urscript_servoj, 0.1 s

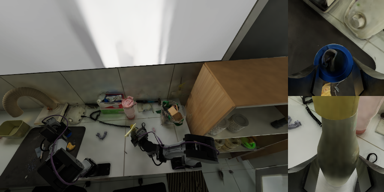R joints 77 88 24 55 40 4, 188 23 116, 80 59 -12, 60 -80 3, 64. L joints 48 73 35 6 9 6, 256 561 102, 68 51 -53, 61 -80 1, 47. Camera -84 -42 884, 62 -2 -79, -7 -100 -3
servoj([1.3405, 1.5302, 0.4112, 0.9564, 0.6965, 0.0758]) # right
rq_move(67) # right
servoj([0.8421, 1.2722, 0.6022, 0.1068, 0.1638, 0.0976]) # left
rq_move(117) # left

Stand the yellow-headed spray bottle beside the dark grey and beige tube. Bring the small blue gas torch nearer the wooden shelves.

servoj([1.3394, 1.5280, 0.4133, 0.9854, 0.6954, 0.0725]) # right
rq_move(185) # right
servoj([0.8407, 1.2587, 0.6100, 0.1021, 0.1625, 0.0968]) # left
rq_move(244) # left
